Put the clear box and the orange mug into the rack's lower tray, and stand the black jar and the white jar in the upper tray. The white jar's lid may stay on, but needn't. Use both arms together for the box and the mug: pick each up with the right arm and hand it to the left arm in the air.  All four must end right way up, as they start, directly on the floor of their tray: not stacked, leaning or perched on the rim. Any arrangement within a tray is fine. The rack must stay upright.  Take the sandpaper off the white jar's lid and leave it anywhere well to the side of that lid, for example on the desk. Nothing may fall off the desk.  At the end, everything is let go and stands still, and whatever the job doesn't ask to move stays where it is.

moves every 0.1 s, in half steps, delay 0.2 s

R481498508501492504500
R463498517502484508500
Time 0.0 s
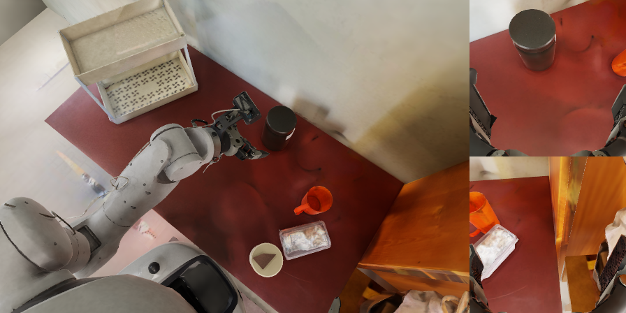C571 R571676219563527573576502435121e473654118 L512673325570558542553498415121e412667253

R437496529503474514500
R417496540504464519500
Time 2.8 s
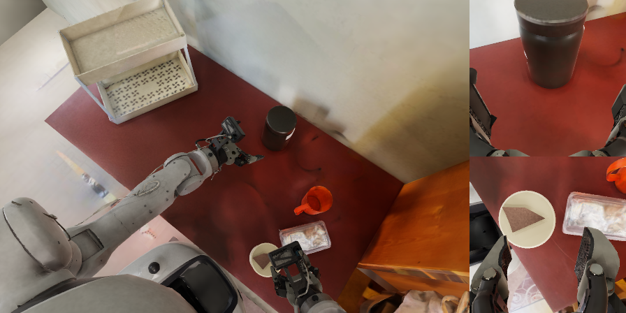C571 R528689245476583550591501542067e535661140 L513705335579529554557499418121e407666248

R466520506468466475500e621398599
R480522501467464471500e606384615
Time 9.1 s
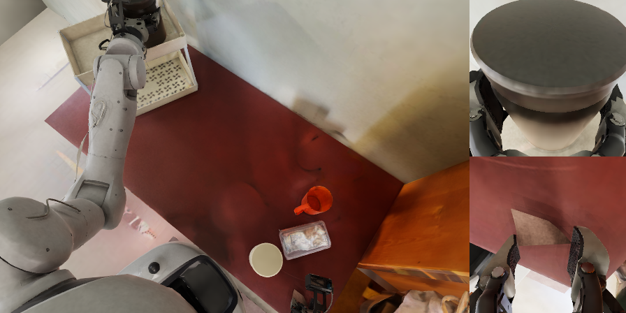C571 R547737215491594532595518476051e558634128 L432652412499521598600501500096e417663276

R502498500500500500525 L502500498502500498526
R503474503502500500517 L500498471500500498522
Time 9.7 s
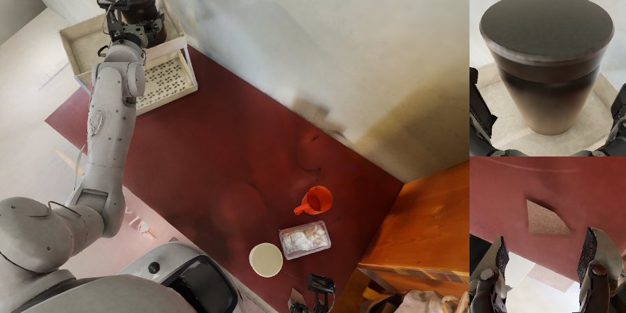C571 R547731217490594534596518477072e558632127 L432651404500521598600500500119e416665269

R537432617531490491485 L549528372498534502500
R542436620528490489484 L553540373497540503500
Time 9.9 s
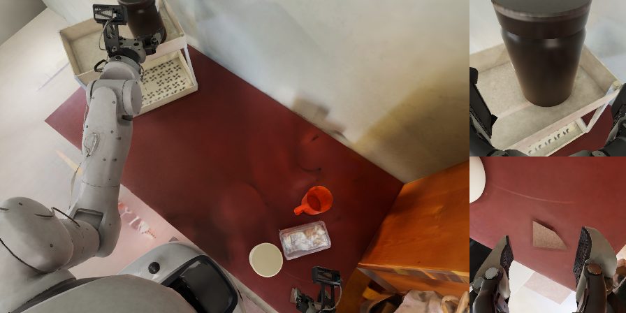C571 R551724226491590542597518481061e559631129 L434651392505520598600500495119e413667258

R546436619526490488490e507524550 L555542374497542503500
R546436619522490487492e508526560 L556544376497542503500
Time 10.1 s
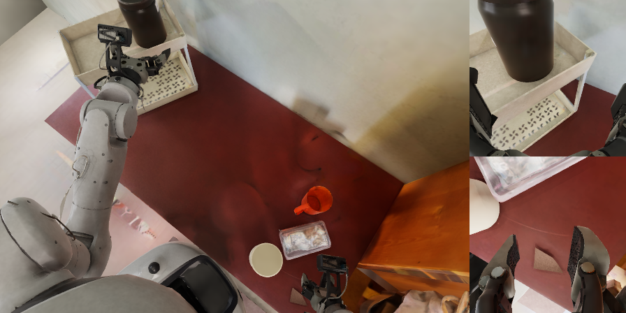C571 R554717237492586551598517487049e560632132 L440654379519521596598500481119e408666246

R545440617517492486500 L558544376497542503500
R545440617515492484500 L556544376497542503500
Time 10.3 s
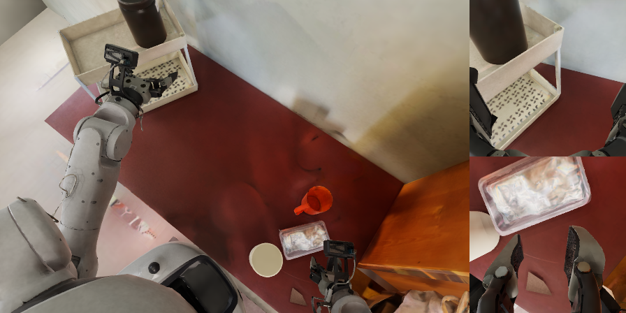C571 R559711249494581558599513492042e561634137 L447658366533521592594501466119e403664235

R545438615513492485500 L555546374496542501500
R535450590509492488500 L552548377496540501500
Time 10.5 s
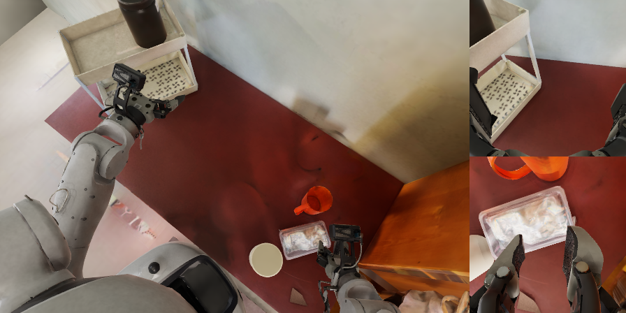C571 R563705260496578562600508495040e562636144 L453661354547522585587502451119e398659226

R528462569508494490500 L553550375497540503500e443442456
R516482533503498495500 L552552377497540503500e442444470
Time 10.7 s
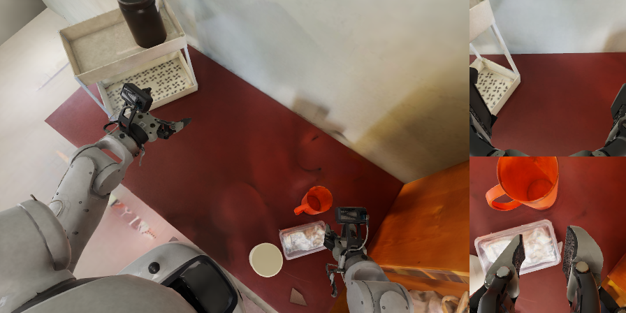C571 R568700271498576565600503499040e563636152 L459666341560523577579502438119e394654219

R505492513 L555554374495544503500
L552558377495542503500
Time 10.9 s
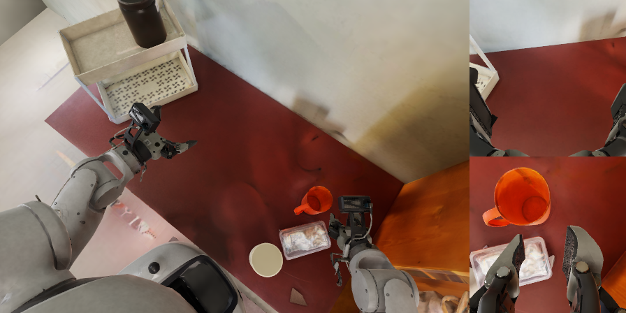C571 R570697276499574567600500500040e564636156 L465670329570523567569502428119e388649214

L550558378497540503500
L550562378497540503500
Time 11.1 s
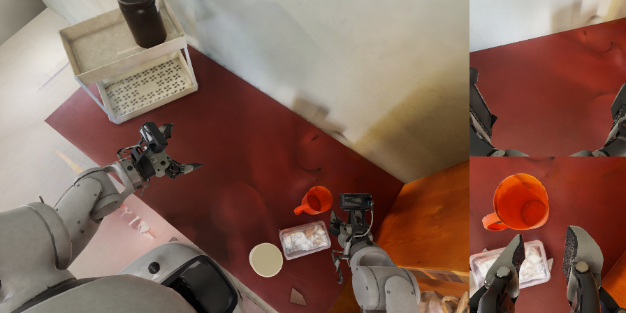C571 R570697277500574567600500501040e564636157 L469674319578524558560502420119e385645213

L550562378497542503500
L550562376497542503500
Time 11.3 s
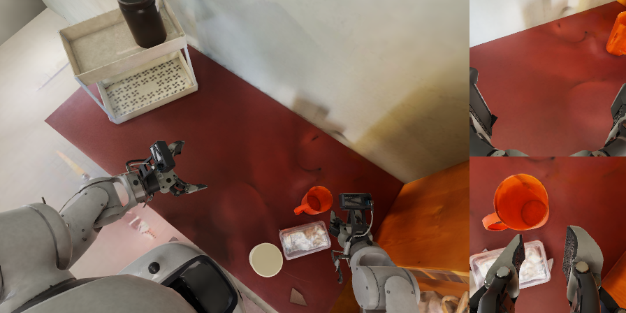C571 R570697277500574567600500501040e564636157 L476681304586525543544502410119e381642213

L548562378497542503500
L548562378496542501500
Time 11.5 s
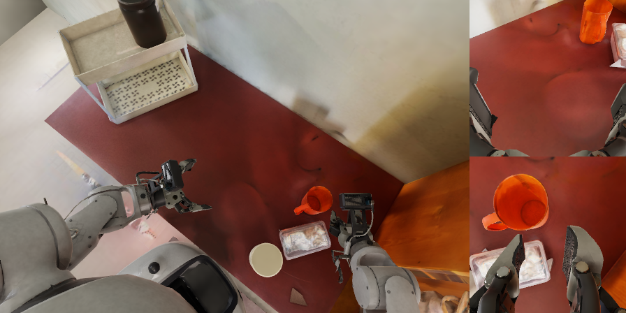C571 R570696277500574567600500501040e564635157 L481687292592527530530502405119e378641215

L550558380498542500500
L548558380498540500500
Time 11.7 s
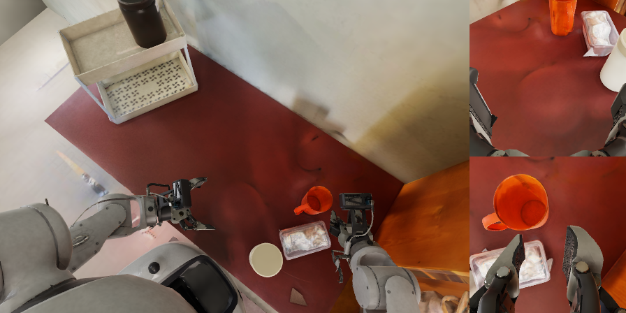C571 R570696277500574567600500500040e564635157 L486693279595528515516501401119e377642218

L549554384498540500500
L538544407498532500500
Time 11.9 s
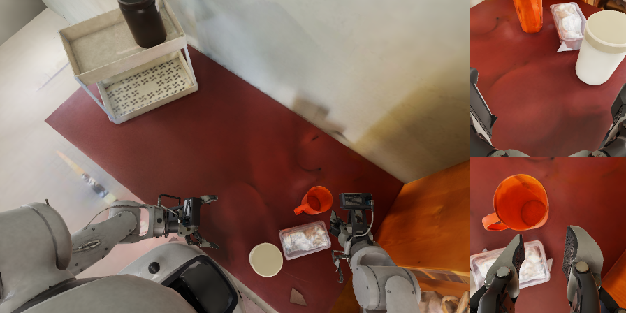C571 R570696277500574567600500500040e564635157 L491699267596528501501501400119e376644222

L530530434498522500500
L515516466498512500500e503512524
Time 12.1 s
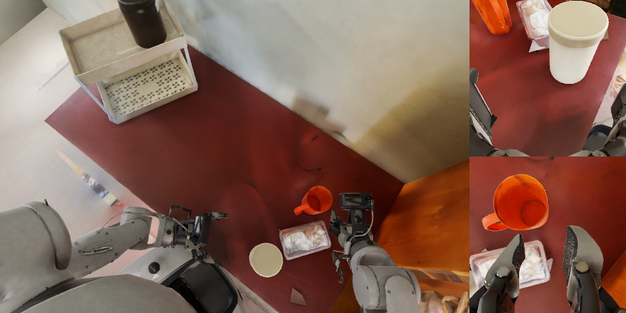C571 R570696277500574567600500500040e564635157 L495705255595529488488500401119e377647226

L508504488e498506517
hold
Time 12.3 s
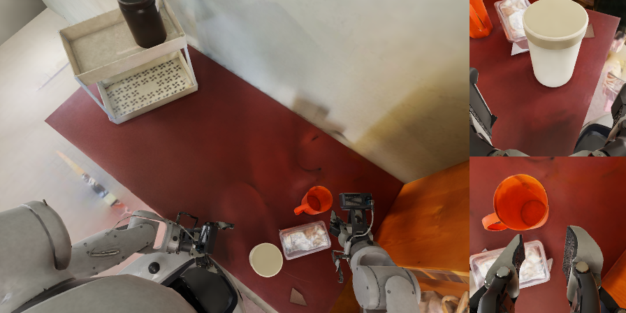C571 R570696277500574567600500500040e564635157 L498707250594529482481499402119e378649228

hold
hold
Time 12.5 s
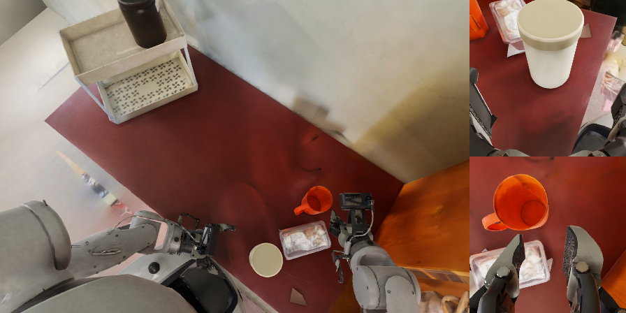C571 R570696277500574567600500500040e564635157 L498708249594529481480499402119e378649229

hold
L522512497500500498500
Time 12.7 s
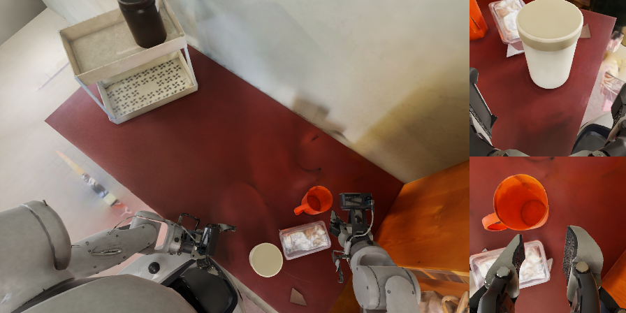C571 R570696277500574567600500500040e564635157 L498708249594529481480499402119e379649229

L541524493499500494500
L571532486500500492500
L586538482500500492500
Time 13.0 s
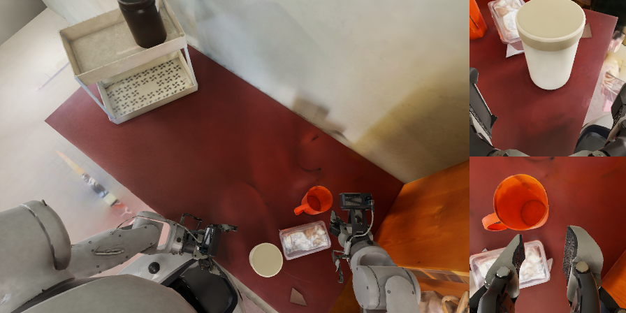C571 R570696277500574567600500500040e564635157 L501710249594528481480499402119e381651230

L584528481
L570522484
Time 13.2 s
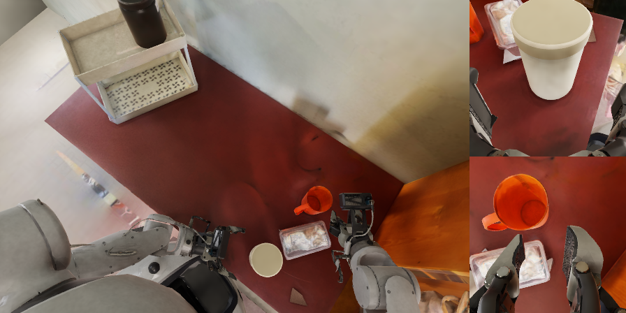C571 R570696277500574567600500500040e564635157 L508714247595526481480500402119e386655231

L561516488
L555514489
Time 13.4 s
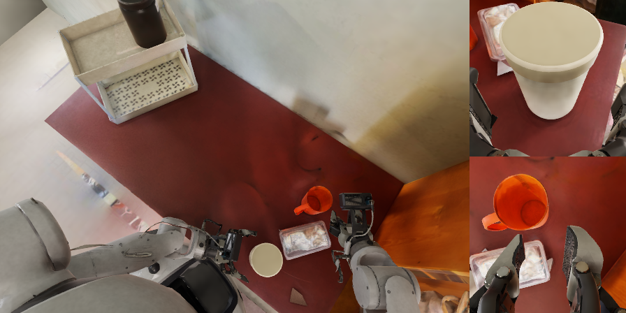C571 R570696277500574567600500500040e564635157 L515717246595524481480500402119e393659232

L533504492500500500460
L513498495500500500460
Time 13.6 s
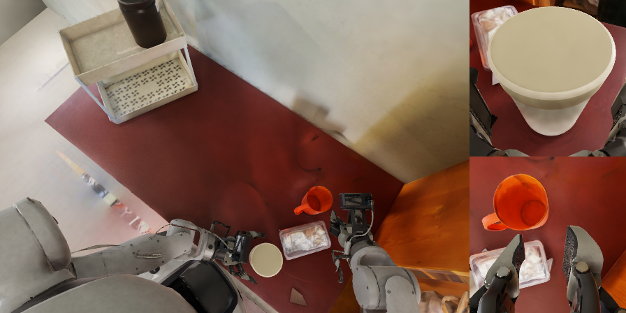C571 R570696277500574567600500500040e564635157 L521718244595524481480500402119e397661232

L502496500500500500460
L502496500500500498460
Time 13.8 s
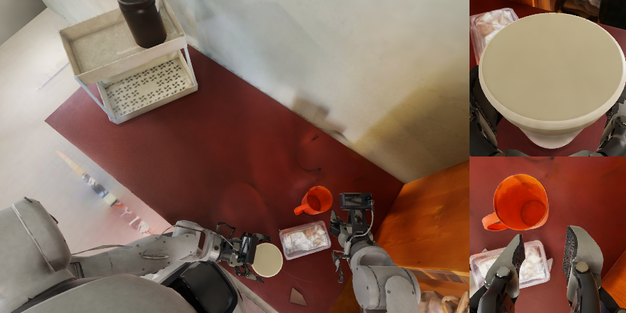C571 R570696277500574567600500500040e564635157 L524719244595525481480500402103e400662232

L502496498500500498460
L502498500500500500460
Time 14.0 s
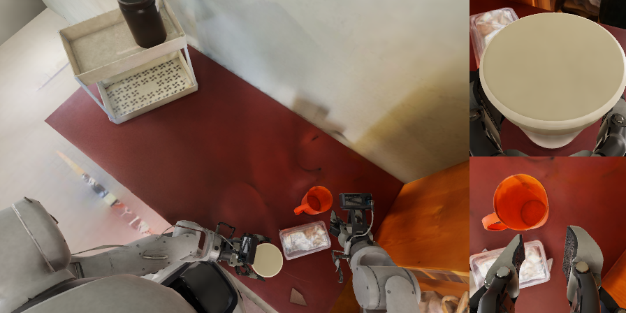C571 R570696277500574567600500500040e564635157 L524719244595525481480500402098e400662232

hold
hold
